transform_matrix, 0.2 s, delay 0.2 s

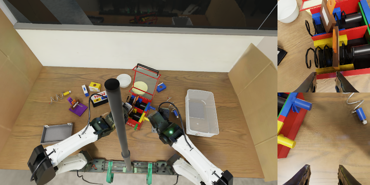R 212 -165 187, 56 -5 -82, -7 -100 1, 33. L 266 52 186, 70 -23 -68, -49 -85 -21, 23. Camera -112 -36 1008, 54 0 -84, 3 -100 2
right matrix: 0.823 -0.067 0.565 0.212 -0.048 -0.998 -0.049 -0.165 0.567 0.013 -0.824 0.187; gripper: 0.033
left matrix: 0.527 -0.488 0.696 0.266 -0.479 -0.847 -0.231 0.052 0.702 -0.212 -0.680 0.186; gripper: 0.023

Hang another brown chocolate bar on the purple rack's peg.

right matrix: 0.822 -0.068 0.565 0.212 -0.050 -0.998 -0.048 -0.165 0.567 0.011 -0.824 0.187; gripper: 0.034
left matrix: 0.588 -0.551 0.592 0.265 -0.392 -0.834 -0.388 0.047 0.707 -0.004 -0.707 0.162; gripper: 0.024
